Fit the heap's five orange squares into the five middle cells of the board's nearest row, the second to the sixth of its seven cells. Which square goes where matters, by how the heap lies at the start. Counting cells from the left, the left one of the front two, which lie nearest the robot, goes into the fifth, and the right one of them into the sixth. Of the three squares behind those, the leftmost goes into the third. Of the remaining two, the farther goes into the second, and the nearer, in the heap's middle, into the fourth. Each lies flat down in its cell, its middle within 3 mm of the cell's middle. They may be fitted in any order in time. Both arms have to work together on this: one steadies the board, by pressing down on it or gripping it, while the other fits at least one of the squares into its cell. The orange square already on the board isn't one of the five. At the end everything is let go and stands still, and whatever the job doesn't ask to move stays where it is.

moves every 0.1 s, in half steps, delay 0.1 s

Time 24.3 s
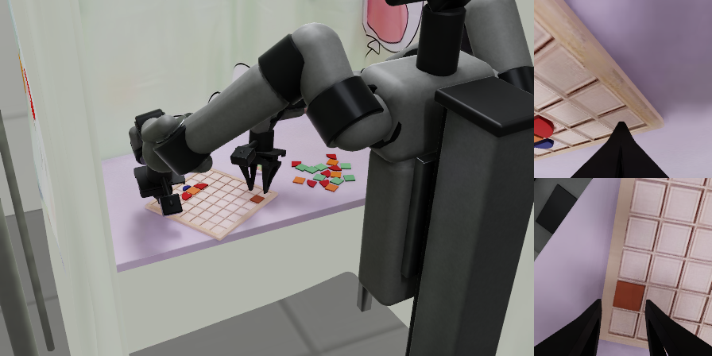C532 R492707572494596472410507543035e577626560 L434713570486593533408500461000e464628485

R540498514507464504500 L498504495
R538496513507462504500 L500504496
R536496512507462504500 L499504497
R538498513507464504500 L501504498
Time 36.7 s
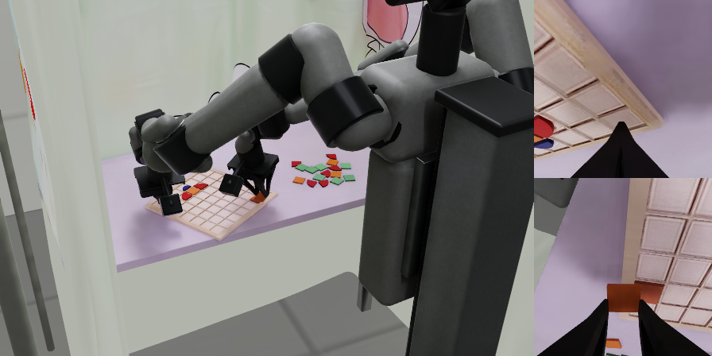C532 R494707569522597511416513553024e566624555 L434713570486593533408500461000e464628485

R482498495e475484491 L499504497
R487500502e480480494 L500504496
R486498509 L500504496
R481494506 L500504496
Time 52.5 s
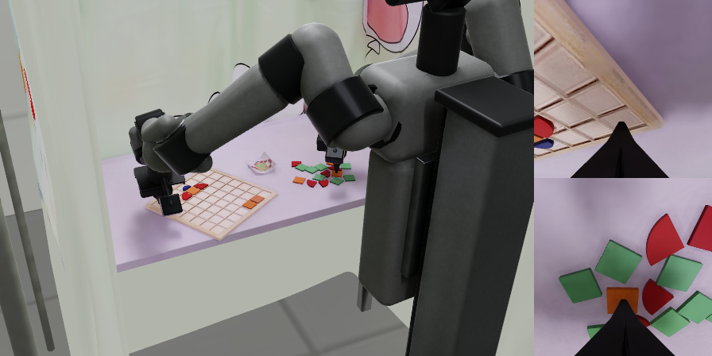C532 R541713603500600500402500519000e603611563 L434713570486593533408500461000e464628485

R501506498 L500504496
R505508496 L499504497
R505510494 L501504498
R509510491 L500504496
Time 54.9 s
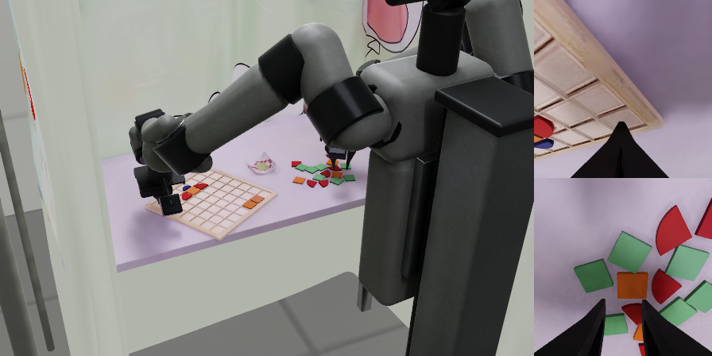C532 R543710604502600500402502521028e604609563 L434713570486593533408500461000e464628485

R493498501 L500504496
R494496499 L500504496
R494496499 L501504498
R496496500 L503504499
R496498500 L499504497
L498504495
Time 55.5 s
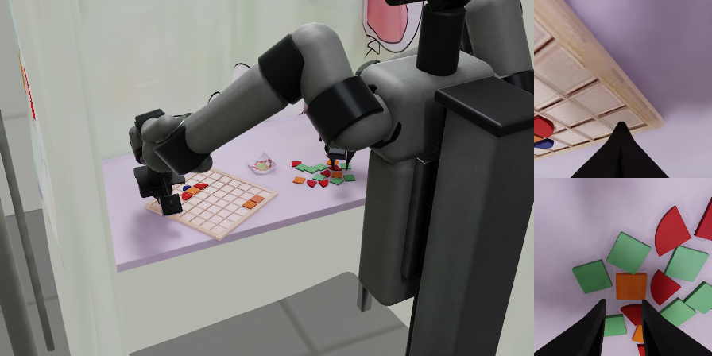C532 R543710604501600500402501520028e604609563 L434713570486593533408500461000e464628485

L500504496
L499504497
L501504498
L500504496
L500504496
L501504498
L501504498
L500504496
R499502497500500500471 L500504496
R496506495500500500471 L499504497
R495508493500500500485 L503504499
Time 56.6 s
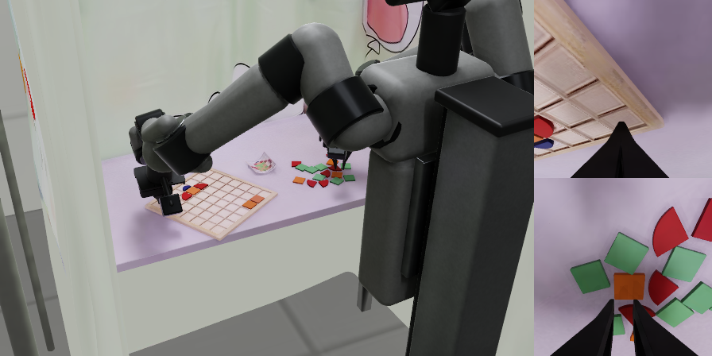C532 R542710604501600500402501520007e604610563 L434713570486593533408500461000e464628485

R495510493 L500504496
R497510494 L500504496
R496510495 L501504498
R496510498 L503504499
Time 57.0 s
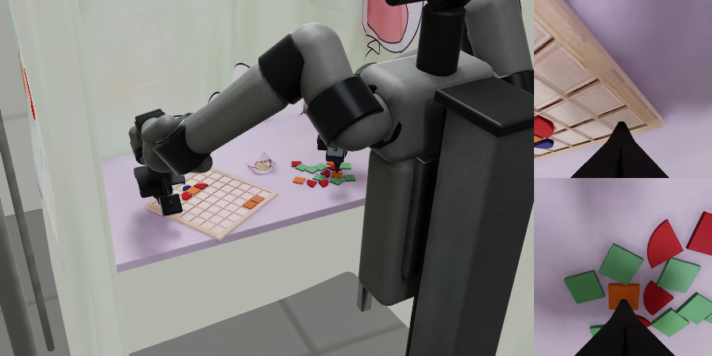C532 R541712602500600499402501519000e603611563 L434713570486593533408500461000e464628485

R502510501 L500504496
R504508500 L500504496
R504508500 L501504498
R506508501 L503504499
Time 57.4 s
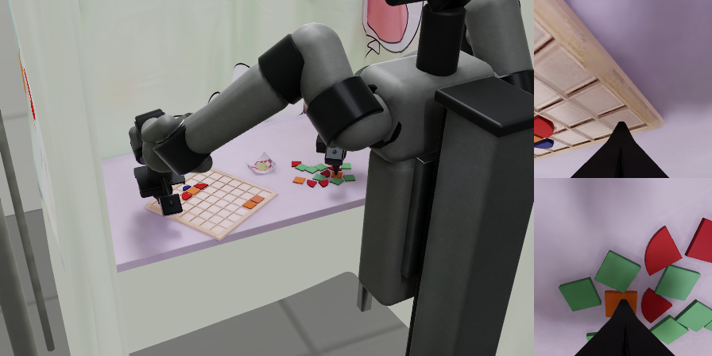C532 R540713602500600499402500519000e603612563 L434713570486593533408500461000e464628485

R508510497 L499504497
R513508498 L500504496
R516508499 L500504496
R517508498 L500504496
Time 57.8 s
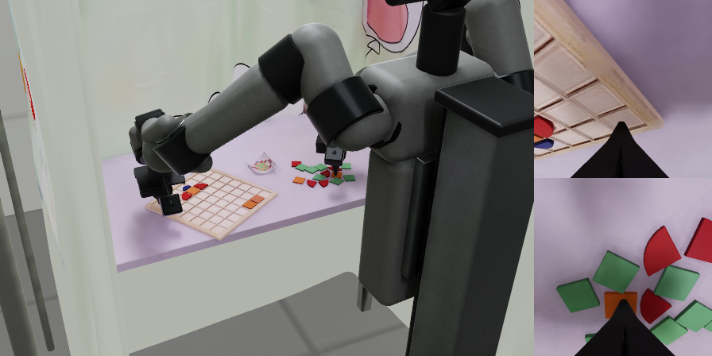C532 R540713602499600499402500519000e603612563 L434713570486593533408500461000e464628485

R521508499 L501504498
R521508499 L503504499
R519508499 L501504498
R514502498 L498504495
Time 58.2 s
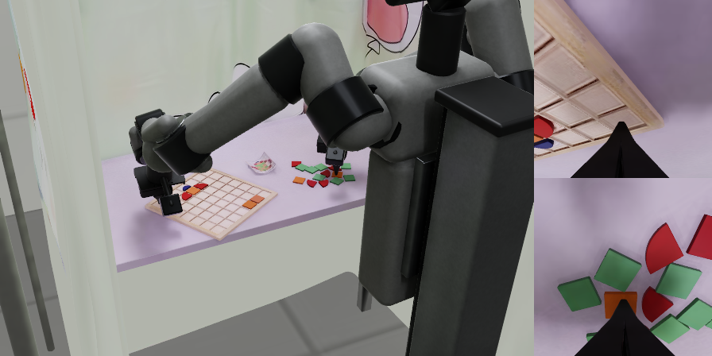C532 R540713602499600500402499519000e603612563 L434713570486593533408500461000e464628485

R512494502 L498504495
R508486502 L500504496
R504478500 L501504498
R502466505501500498529 L503504499
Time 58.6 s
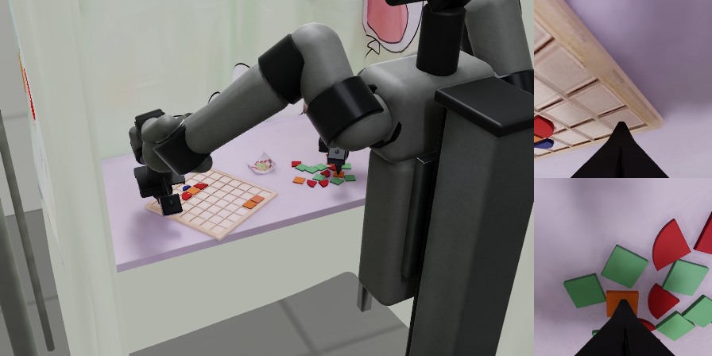C532 R542712602500600500402500519000e604611563 L434713570486593533408500461000e464628485

R503458511501500498529 L501504498
R503476511501500498522 L500504496
R503496504 L498504495
R499510497 L499504497
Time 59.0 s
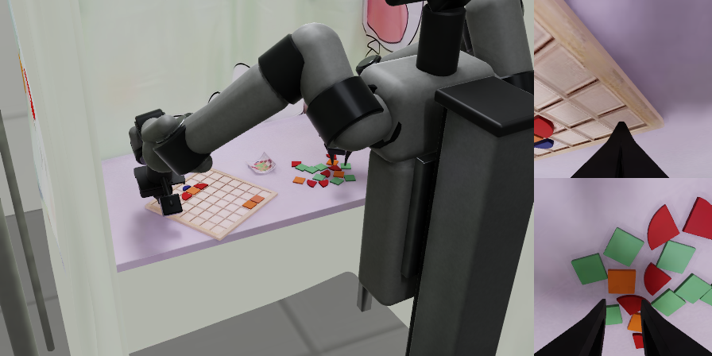C532 R542707604500600501402500519028e605607563 L434713570486593533408500461000e464628485

R501510498 L501504498
R498508499 L499504497
R494506499 L500504496
R496506500 L500504496
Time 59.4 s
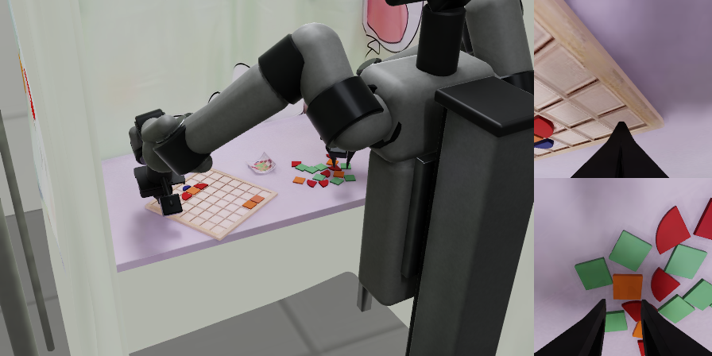C532 R543709604501600500402501520028e605609563 L434713570486593533408500461000e464628485

R496504500 L500504496
R495500502 L501504498
R493498501 L501504498
R493496501 L499504497
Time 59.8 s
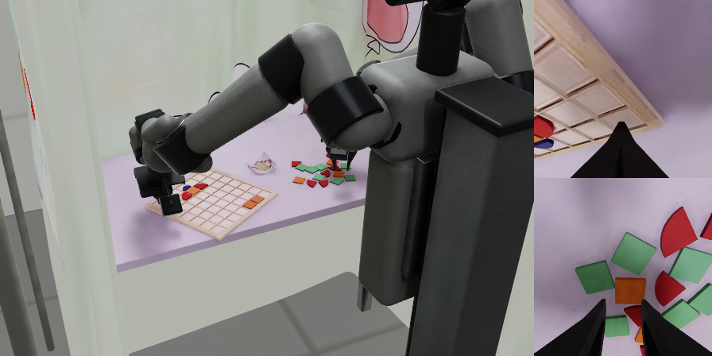C532 R543711604502600500402502520028e604609563 L434713570486593533408500461000e464628485

R493496501 L500504496
R493496501 L500504496
R496498500 L500504496
L501504498
L501504498
L500504496
L500504496
L501504498
L503504499
L500504496
R499502502500500500508 L500504496
R498504504500500500508 L501504498
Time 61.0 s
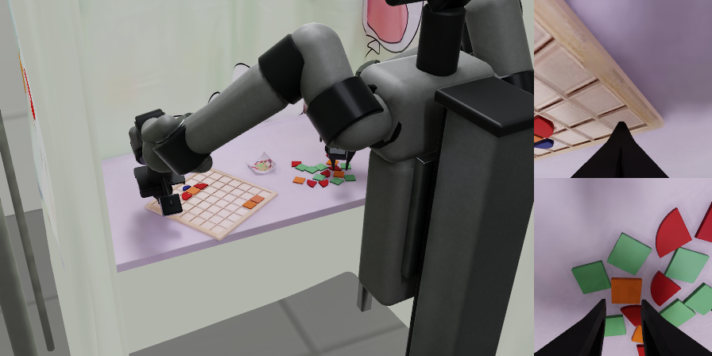C532 R543710604501600500402501519029e604609563 L434713570486593533408500461000e464628485

R499504502500500500505 L503504499
R501504498 L500504496
R500508500498500499495 L500504496
R502512501500500500494 L499504497
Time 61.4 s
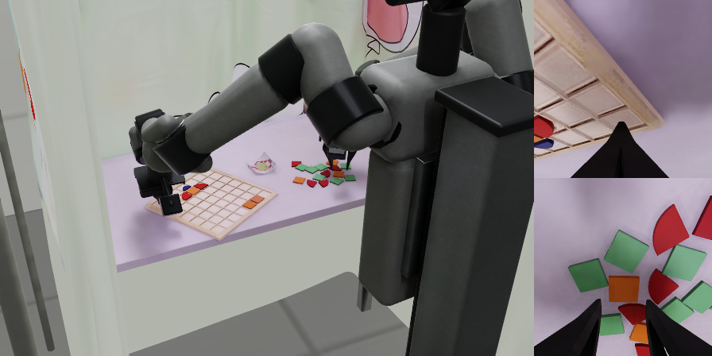C532 R542711604501600500402501520035e603610563 L434713570486593533408500461000e464628485

R503512499 L503504499
R502512496 L500504496
R503508499 L500504496
R503506499 L499504497
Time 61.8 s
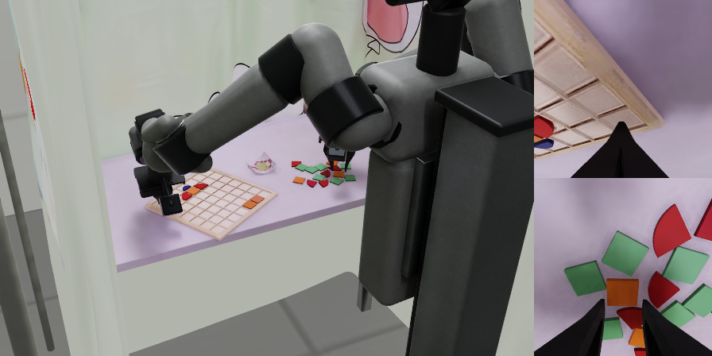C532 R542712604500600500402500519030e603611563 L434713570486593533408500461000e464628485

R504504502 L501504498
R502504501 L499504497
R503504499 L500504496
R503504499 L500504496
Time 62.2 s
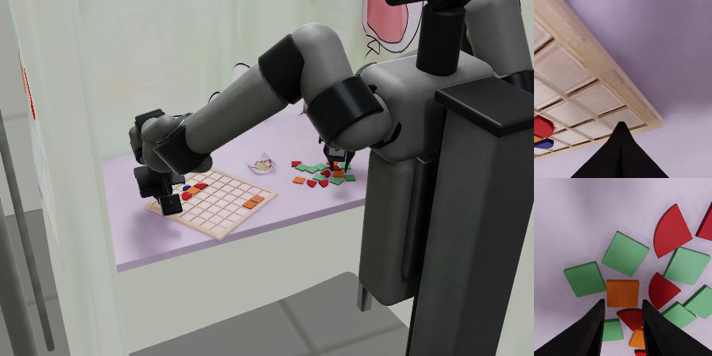C532 R542712605501600500402501519030e603611563 L434713570486593533408500461000e464628485

L499504497
L501504498
L500504496
L500504496
L501504498
L503504499
L500504496
R500502500 L500504496
R500504500 L499504497
R500508500 L501504498
R500508500 L500504496
R501508498 L500504496
R504508497 L501504498
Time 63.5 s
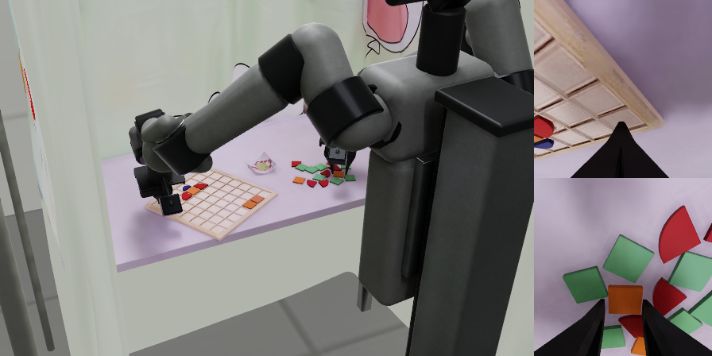C532 R543714604501600500402501519030e602612563 L434713570486593533408500461000e464628485

R503506499500500500489 L501504498
R501504498500500500489 L500504496
R502504496498500499494 L500504496
R502504496498500499495 L500504496
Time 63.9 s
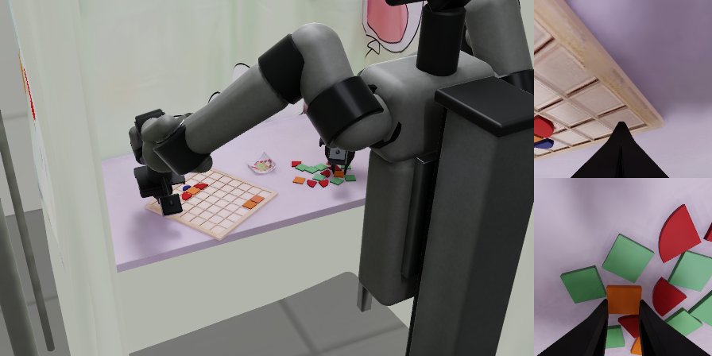C532 R543714605501600500402501519024e602612563 L434713570486593533408500461000e464628485

R502504496498500499495 L501504498
R504504497498500499495 L503504499
R504506497498500499505 L501504498
R505506496 L500504496
R503504495 L500504496
R502504496 L500504496
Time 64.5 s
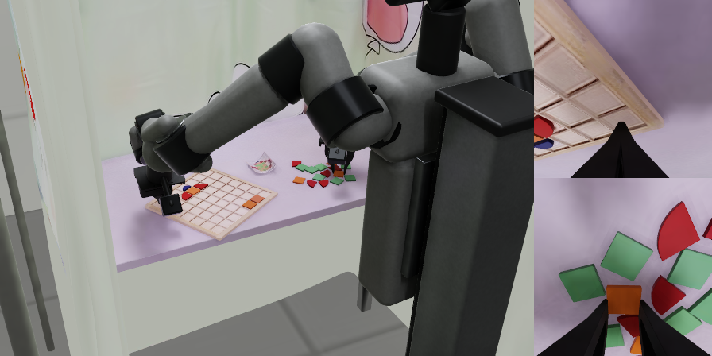C532 R542714605501600500402500519024e602612563 L434713570486593533408500461000e464628485

R502502496 L501504498
R502502496 L503504499
R502502496 L499504497
R502502496 L500504496
R502502496 L500504496
R500502496 L500504496
R501502498 L501504498
L503504499
L499504497
L498504495
R501484498 L500504496
R500466500 L499504497
R477458488504506497500 L501504498
R454450485510512494500 L499504497
R442450481512512495500 L500504496
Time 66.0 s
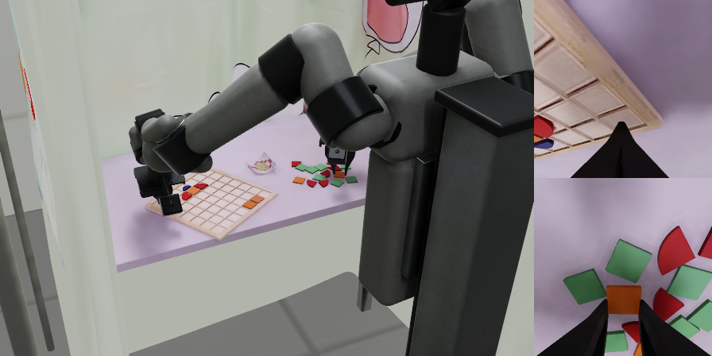C532 R543713601502600498402502520024e604611563 L434713570486593533408500461000e464628485

R434458475511510497500 L500504496
R434468475511512497500 L500504496
R436472471509510496500 L501504498
R434474467509510496500 L503504499
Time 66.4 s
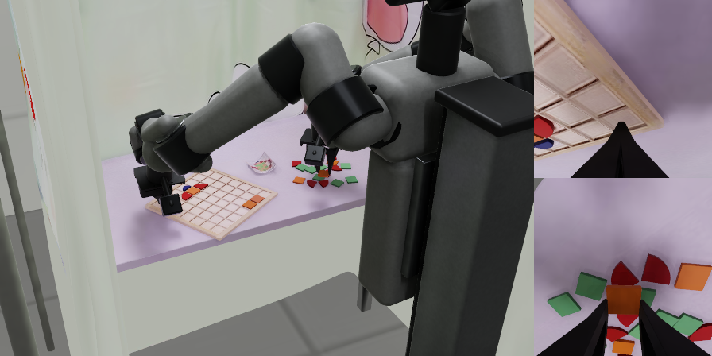C532 R531707593507600503405506530024e599608563 L434713570486593533408500461000e464628485

R433474469512512495500 L499504497
R434476467511510497500 L498504495
R431478464509510496500 L500504496
R432480466509512496500 L499504497
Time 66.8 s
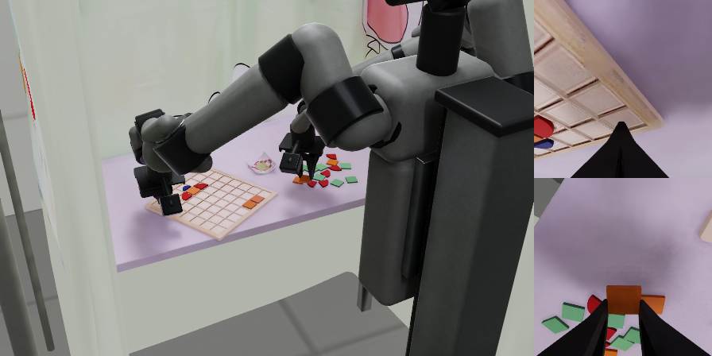C532 R521706586511599507407508536024e592610563 L434713570486593533408500461000e464628485

R434482467509510496500 L501504498
R438486468509512496500 L500504496
R438490468512514495500 L498504495
R436490467509512496500 L500504496
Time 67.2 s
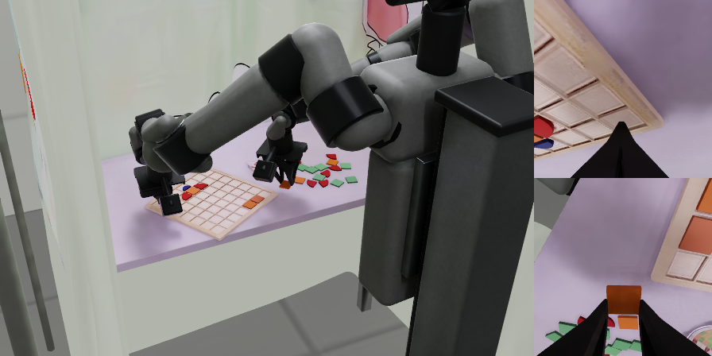C532 R509705577515598510411510544024e581612562 L434713570486593533408500461000e464628485

R434492463509510496500 L503504499
R435494464510512494500 L501504498
R438494463509512496500 L501504498
R457490478506506501500 L500504496
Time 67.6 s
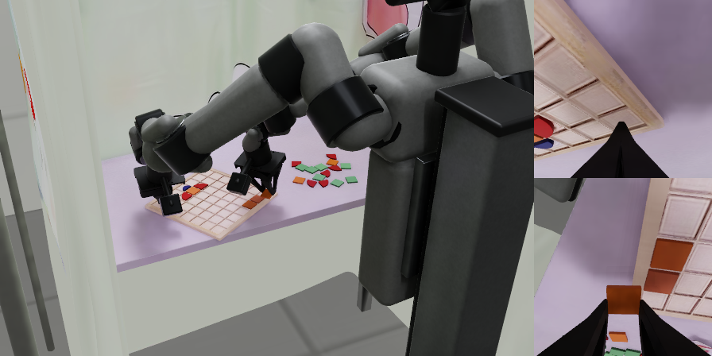C532 R497706568522597513416512552024e566617556 L434713570486593533408500461000e464628485

R466492487505506498500 L500504496
R473498495506510497500 L500504496
R468498488505508498500 L501504498
R466492482504504500500 L503504499
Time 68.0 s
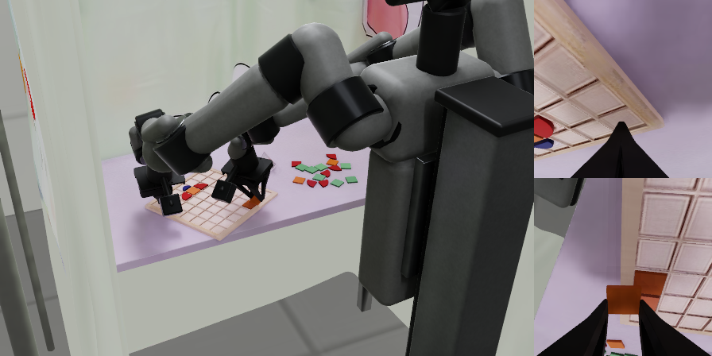C532 R491708564525596514418513556024e558619551 L434713570486593533408500461000e464628485

R479490493505506498500 L499504497
R489498503504506500500 L498504495
R492502507 L500504496
R494502511e487490491 L499504497
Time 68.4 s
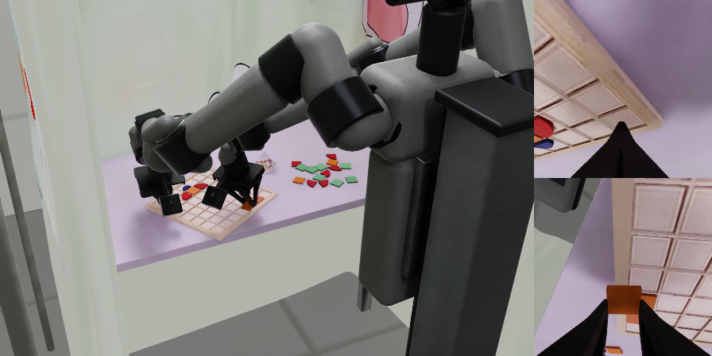C532 R488709561526596514419513557024e553620548 L434713570486593533408500461000e464628485

R490498511e485486490 L503504499
R481490510 L500504496
R482490509 L500504496
R483492507 L501504498
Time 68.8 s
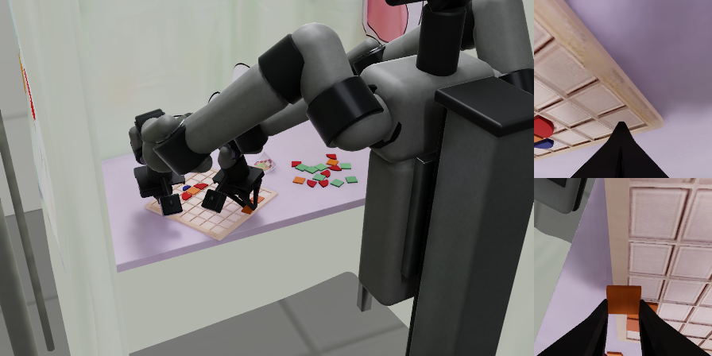C532 R487711561527595514420514558024e551620546 L434713570486593533408500461000e464628485

R485492508 L501504498
R486490509 L500504496
R489490508 L498504495
R490490511 L499504497
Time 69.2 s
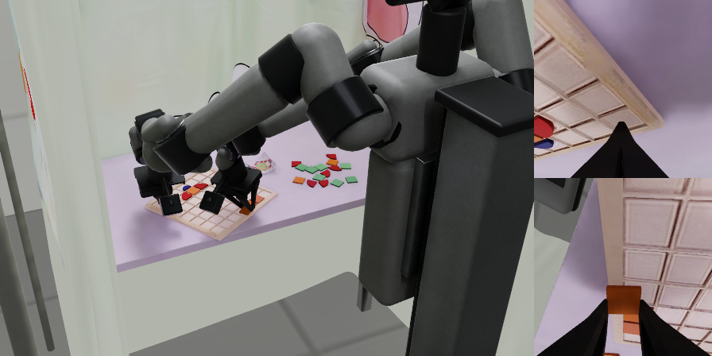C532 R486711561527595515420514558024e550620545 L434713570486593533408500461000e464628485

R493490510 L501504498
R493490510 L500504496
R494490508 L500504496
R495492506 L499504497
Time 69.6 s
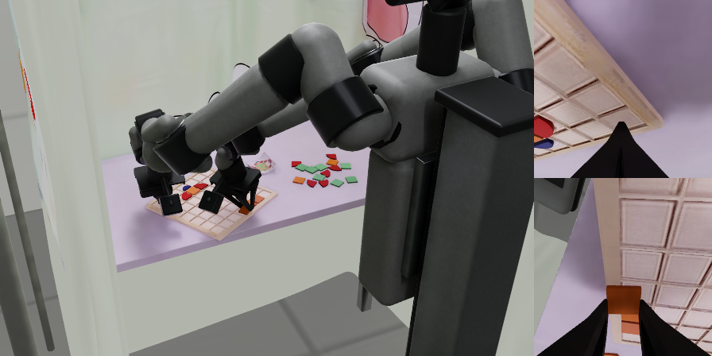C532 R486711561526595515420513558024e550620545 L434713570486593533408500461000e464628485

R497496505 L501504498
R498498504 L500504496
L500504496
L499504497
L503504499
L499504497
L498504495
L500504496
R497502501 L499504497
R496504503 L501504498
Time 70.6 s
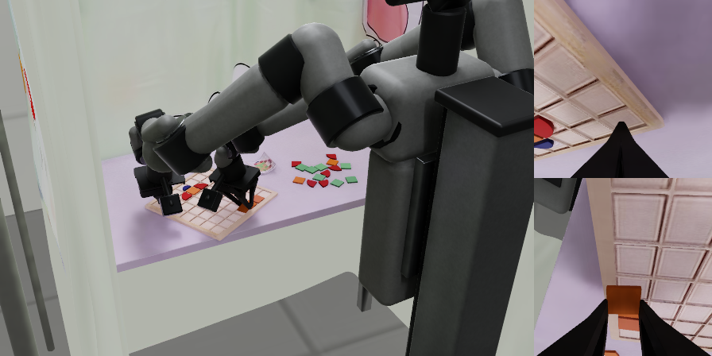C532 R485710562526595516420512559024e550620545 L434713570486593533408500461000e464628485

R496506500 L500504496
R498506495 L498504495
R499504493 L499504497
R501502494 L501504498
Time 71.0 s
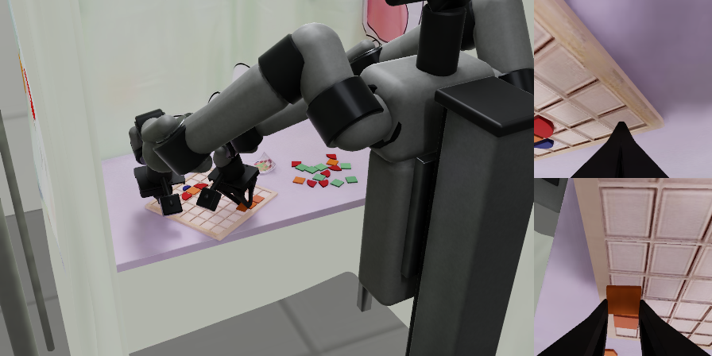C532 R485710563526595516420512559024e549620544 L434713570486593533408500461000e464628485

R500502496 L500504496
R502504496 L500504496
R502504496 L499504497
R502502496 L501504498
L500504496
L500504496
L499504497
L501504498
L500504496
R500502500 L500504496
R500504500 L499504497
R498504499 L501504498
R497506496 L500504496
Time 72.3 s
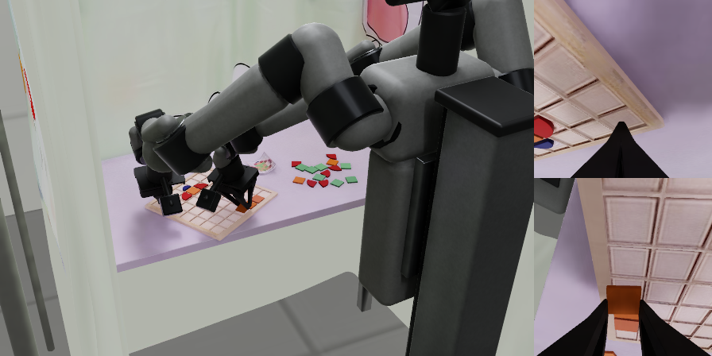C532 R485711562526595516420512558024e549620544 L434713570486593533408500461000e464628485

R494504499 L500504496
R490502497 L499504497
R494500499 L501504498
R496500498 L500504496
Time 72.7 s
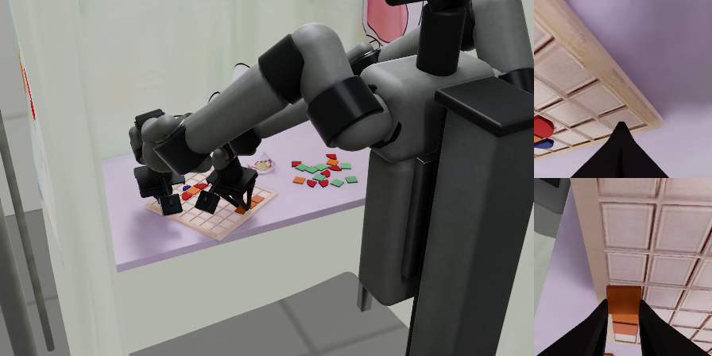C532 R484711562526595516420512559024e548621543 L434713570486593533408500461000e464628485

R496500498500500500514 L500504496
R496500498500500500510 L501504498
R496500498500500500506 L501504498
L500504496
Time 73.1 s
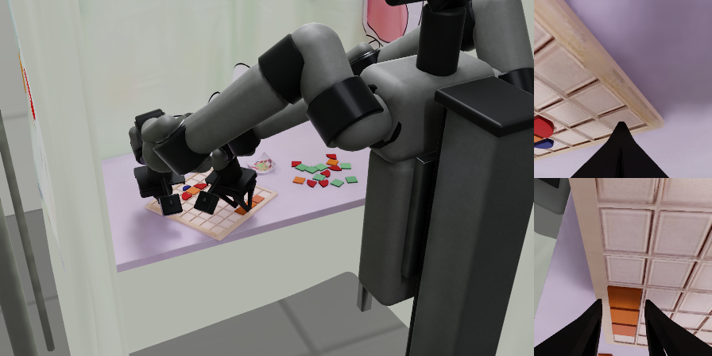C532 R483711561526595516420512558034e548621543 L434713570486593533408500461000e464628485

L498504495
L499504497
R502490501 L501504498
R500480500 L499504497
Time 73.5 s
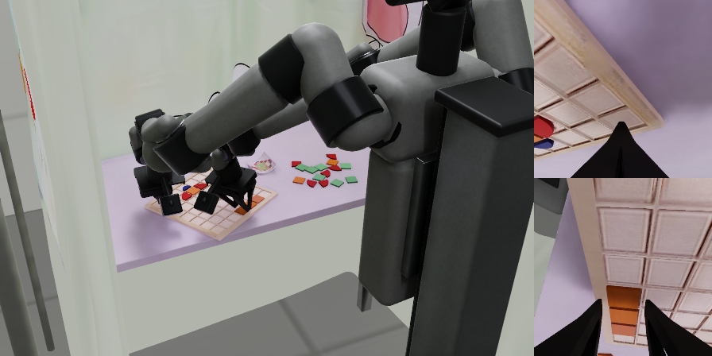C532 R483711562526595516420512558034e548621543 L434713570486593533408500461000e464628485

R499482502 L500504496
R505492503 L500504496
R509500505 L499504497
R507500504 L501504498
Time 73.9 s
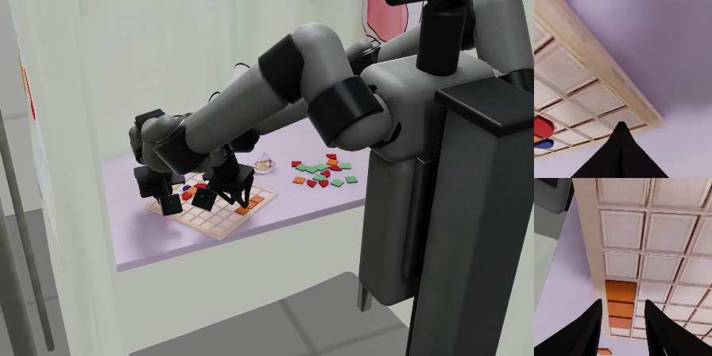C532 R482709561524596517418511557034e548619543 L434713570486593533408500461000e464628485

R505500503 L500504496
R506500501 L500504496
R505500503 L499504497
R504500502 L501504498
L500504496
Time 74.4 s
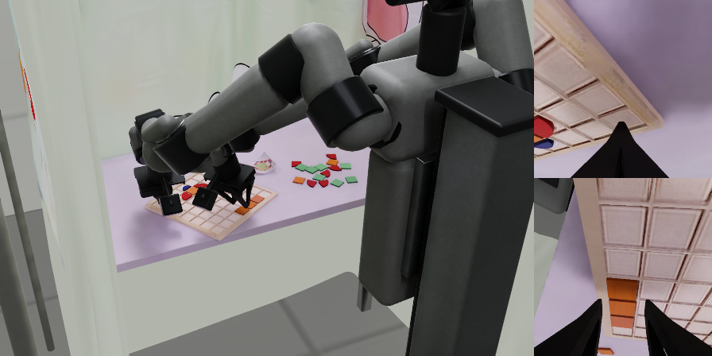C532 R483709561525595516419511558034e549619544 L434713570486593533408500461000e464628485

L500504496
L499504497
L501504498
L500504496
R516498517495496504500 L500504496
R530496534493490510500 L501504498
R546496558494490511500 L501504498
R555496567493492510500 L500504496
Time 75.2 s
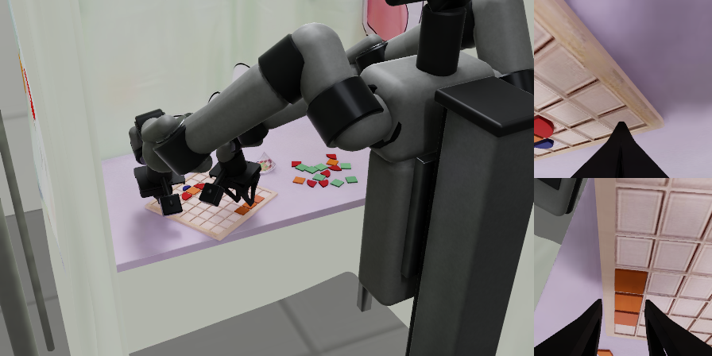C532 R486708564521597513417511554034e554618549 L434713570486593533408500461000e464628485

R542494554494492508500 L500504496
R540490553495492509500 L499504497
R542490549494490511500 L501504498
R535490545495492509500 L500504496
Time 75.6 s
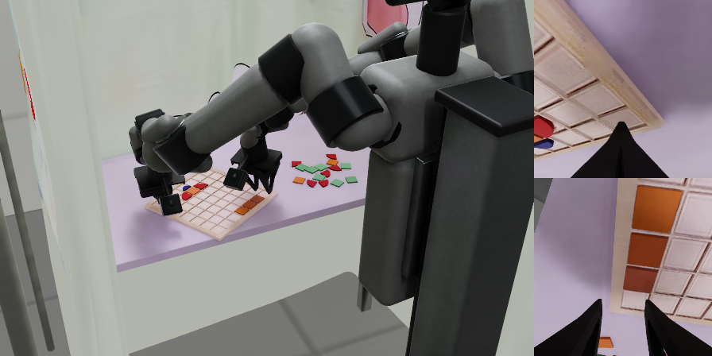C532 R495707573517598510414509550034e566616556 L434713570486593533408500461000e464628485

R544492555496494507500 L500504496
R542490549493490510500 L499504497
R536490544494490511500 L501504498
R543494552495492509500 L500504496
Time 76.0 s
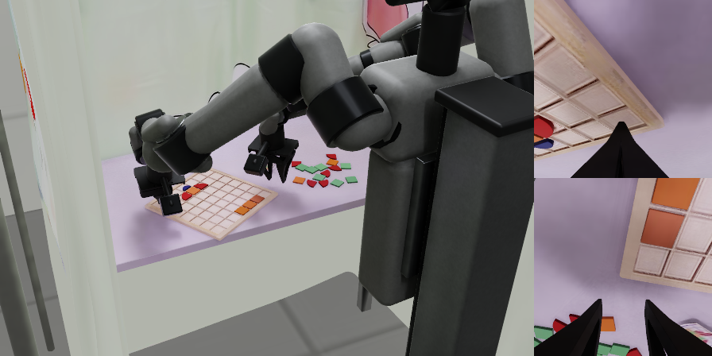C532 R504705583510599506410506544034e578612561 L434713570486593533408500461000e464628485

R541496546493490510500 L500504496
R537494546494494511500 L501504498
R535502541496494507500 L501504498
R527508535496494507500 L500504496
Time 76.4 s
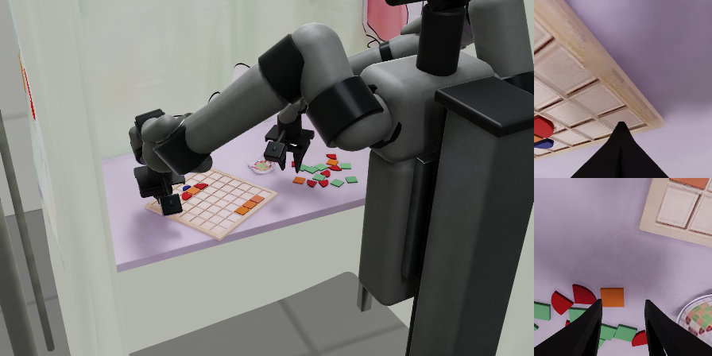C532 R512704592504600502408503538034e586610563 L434713570486593533408500461000e464628485

R522508527496496507500 L500504496
R517510520497496505500 L499504497
R510516512 L503504499
R500518504 L500504496
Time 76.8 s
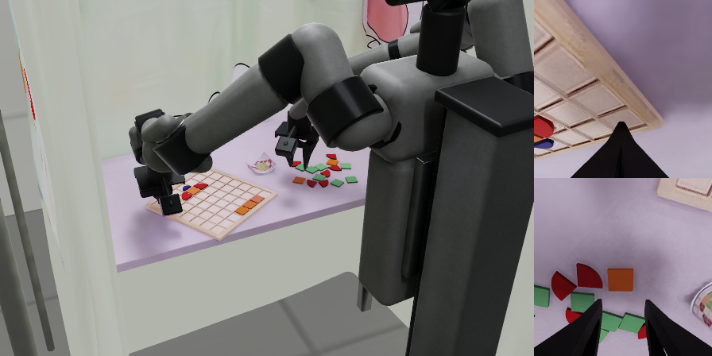C532 R517705596501600500407501536034e589610564 L434713570486593533408500461000e464628485

R496518500 L500504496
R494512499 L501504498
R490508497 L501504498
R490510497 L500504496
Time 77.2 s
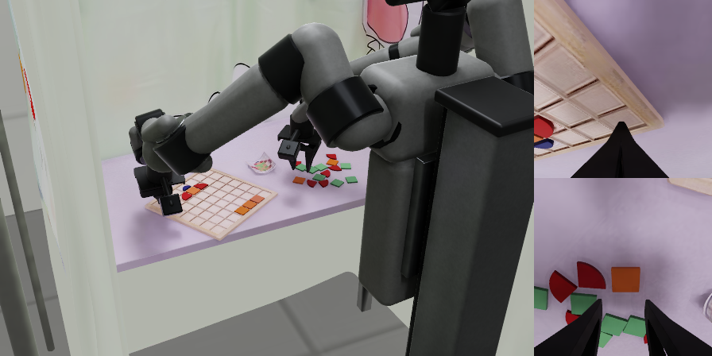C532 R518708597502600500407502536034e589612563 L434713570486593533408500461000e464628485

R494512499 L500504496
R492512498 L499504497
R492512498 L501504498
R490508497 L500504496
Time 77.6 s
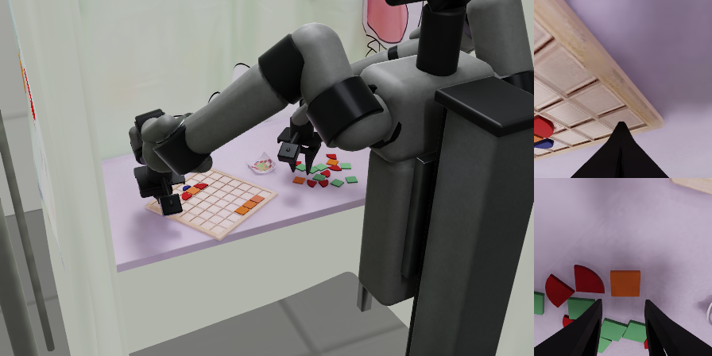C532 R518709598502600500407502536034e588613563 L434713570486593533408500461000e464628485

R492504498 L500504496
R492502498 L501504498
R492502498 L503504499
R494502499 L500504496
R494502499 L500504496
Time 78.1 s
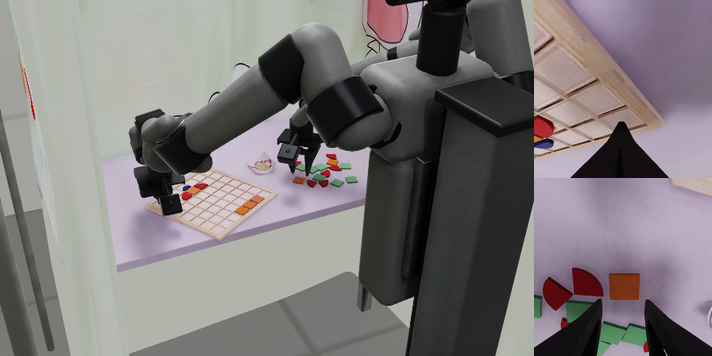C532 R518710597501600500407501536034e588613563 L434713570486593533408500461000e464628485

R494500499 L501504498
L501504498
L500504496
L500504496
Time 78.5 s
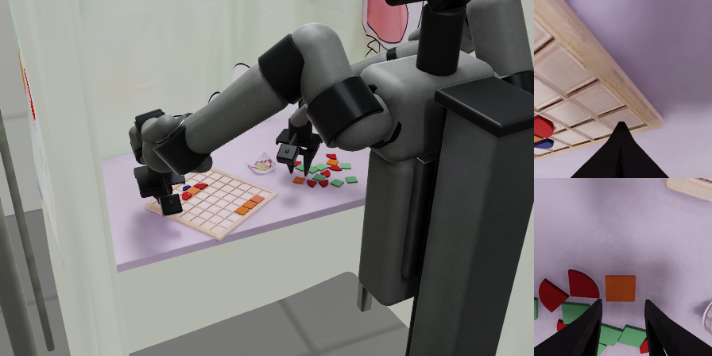C532 R517710597500600500406501535034e588614563 L434713570486593533408500461000e464628485

L499504497
L501504498
L500504496
R502502501 L500504496
R501504503 L501504498
R501508503 L501504498
R500510500 L500504496
R499508497 L500504496
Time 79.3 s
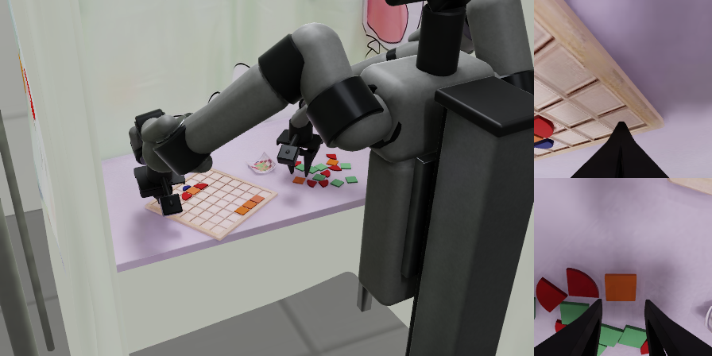C532 R517711598501600500407501536034e587614563 L434713570486593533408500461000e464628485

R498508499 L499504497
R498508499 L501504498
R500504500 L500504496
L500504496
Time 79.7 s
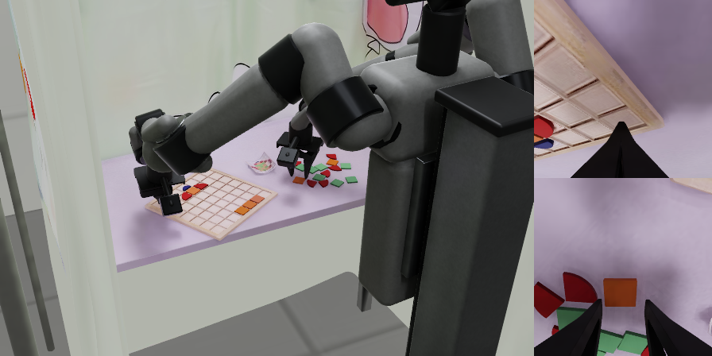C532 R517713598500600500406500535034e587615563 L434713570486593533408500461000e464628485

L499504497
L501504498
L500504496
L500504496
L499504497
L501504498
L500504496
L500504496
L499504497
L501504498
L500504496
R500502500 L500504496
R500504500 L500504496
R498506499 L501504498
R498508499 L503504499
R502510496 L500504496
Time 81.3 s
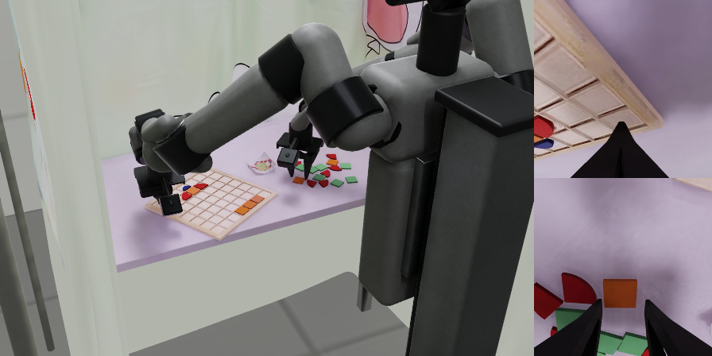C532 R517713598501600500406501535034e587616563 L434713570486593533408500461000e464628485

R505512496 L500504496
R504508497 L501504498
R505506498499500497485 L503504499
R505506498499500497485 L500504496
